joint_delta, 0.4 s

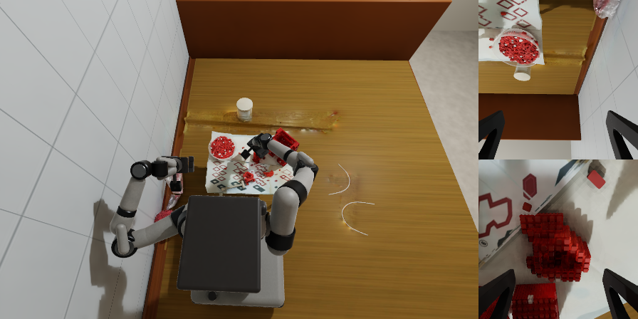R joints -49 23 -65 -72 -37 2 -69, 504 -97 54, 5 -7 -100, 77 64 -1, 78. L joints 52 77 111 -141 14 -68 -85, 281 258 352, 55 0 -83, -1 100 -1, 90. Camera -194 -30 1315, 46 3 -89, 3 -100 -2

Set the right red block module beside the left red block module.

R530461516564467491522501 L500500500500500500500499
